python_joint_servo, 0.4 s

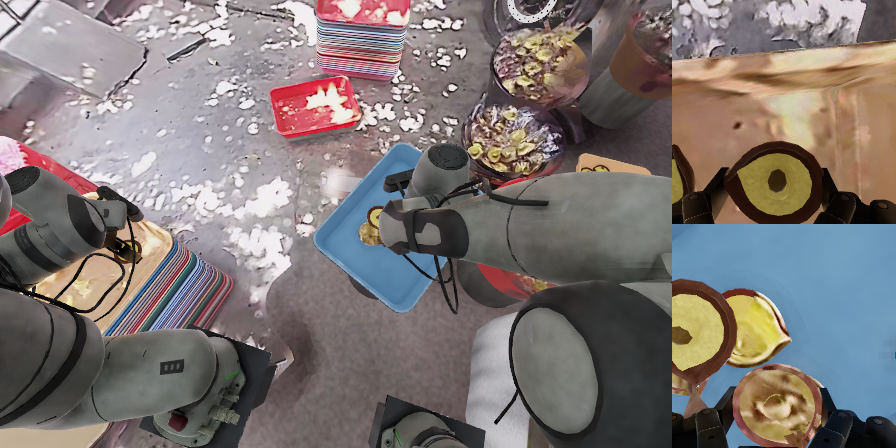R joints -1 19 17 -136 -13 153 -8, 477 -108 507, 0 -2 -100, 57 -82 2, 70. L joints 27 7 30 -159 1 165 69, 190 591 499, -6 2 -100, -25 -97 -1, 74. Camera 118 -19 1309, 37 12 -92, 31 -95 0
right.servo_j([-0.011, 0.335, 0.298, -2.373, -0.232, 2.669, -0.146])
right.gripper.move(0.070)
left.servo_j([0.464, 0.129, 0.531, -2.773, 0.025, 2.884, 1.211])
left.gripper.move(0.074)

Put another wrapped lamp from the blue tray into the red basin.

right.servo_j([-0.038, 0.239, 0.329, -2.380, -0.163, 2.587, -0.204])
right.gripper.move(0.030)
left.servo_j([0.460, 0.101, 0.546, -2.776, 0.054, 2.864, 1.193])
left.gripper.move(0.088)
